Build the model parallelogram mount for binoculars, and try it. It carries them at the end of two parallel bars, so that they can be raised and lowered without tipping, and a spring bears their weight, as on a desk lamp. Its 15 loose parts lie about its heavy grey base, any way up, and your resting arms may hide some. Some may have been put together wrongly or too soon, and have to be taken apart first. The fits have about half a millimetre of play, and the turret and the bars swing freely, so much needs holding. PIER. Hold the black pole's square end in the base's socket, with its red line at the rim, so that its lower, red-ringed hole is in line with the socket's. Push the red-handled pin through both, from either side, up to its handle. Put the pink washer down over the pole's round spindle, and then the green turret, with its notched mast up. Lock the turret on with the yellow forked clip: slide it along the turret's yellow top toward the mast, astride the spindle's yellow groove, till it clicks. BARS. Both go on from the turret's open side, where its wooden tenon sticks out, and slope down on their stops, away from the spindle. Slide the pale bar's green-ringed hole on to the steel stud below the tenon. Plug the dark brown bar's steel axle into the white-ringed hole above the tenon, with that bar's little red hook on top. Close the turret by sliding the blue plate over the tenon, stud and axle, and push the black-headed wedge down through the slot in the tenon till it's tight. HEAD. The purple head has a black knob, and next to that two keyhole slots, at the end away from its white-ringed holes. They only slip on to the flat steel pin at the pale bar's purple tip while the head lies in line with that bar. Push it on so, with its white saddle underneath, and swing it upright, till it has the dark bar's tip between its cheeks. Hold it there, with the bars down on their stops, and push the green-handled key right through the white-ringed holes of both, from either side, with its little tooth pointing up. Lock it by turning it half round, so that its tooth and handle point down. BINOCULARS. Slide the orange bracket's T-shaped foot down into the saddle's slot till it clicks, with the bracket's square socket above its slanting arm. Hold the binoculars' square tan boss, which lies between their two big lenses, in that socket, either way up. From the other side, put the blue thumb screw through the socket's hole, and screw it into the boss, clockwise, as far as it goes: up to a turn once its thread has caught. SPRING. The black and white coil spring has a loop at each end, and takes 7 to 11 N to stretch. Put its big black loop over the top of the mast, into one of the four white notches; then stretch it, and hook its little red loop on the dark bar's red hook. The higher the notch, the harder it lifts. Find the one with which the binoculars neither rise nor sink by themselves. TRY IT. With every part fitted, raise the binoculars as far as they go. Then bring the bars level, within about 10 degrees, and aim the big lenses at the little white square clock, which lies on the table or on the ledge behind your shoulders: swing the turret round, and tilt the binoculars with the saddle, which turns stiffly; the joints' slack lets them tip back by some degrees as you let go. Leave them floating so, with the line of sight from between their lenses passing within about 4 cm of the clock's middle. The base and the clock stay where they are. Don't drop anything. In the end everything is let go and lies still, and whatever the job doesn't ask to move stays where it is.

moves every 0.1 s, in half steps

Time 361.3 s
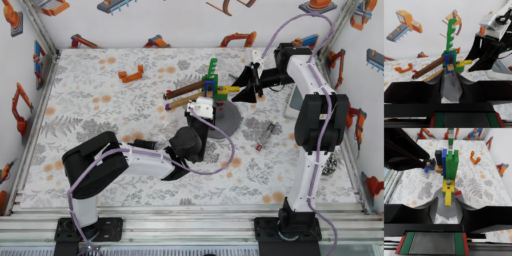C561 R535695394404529499499499600047 L513683380518486597598496481027

R502494501
R500496500
hold
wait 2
R522524500498500496494
